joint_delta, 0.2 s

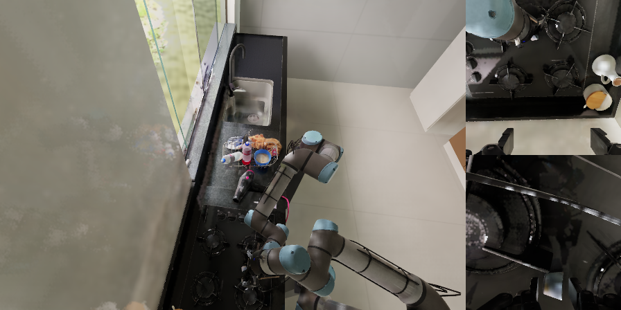R joints 152 -36 60 -129 -103 39, 339 401 293, 32 12 -94, -38 93 0, 40. L joints 72 -127 112 -104 -82 -15, 372 455 682, 49 -2 -87, 3 100 -1, 88. Camera 383 614 1640, 8 -57 -82, -99 -14 0

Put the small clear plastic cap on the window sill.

R496515494489501498501
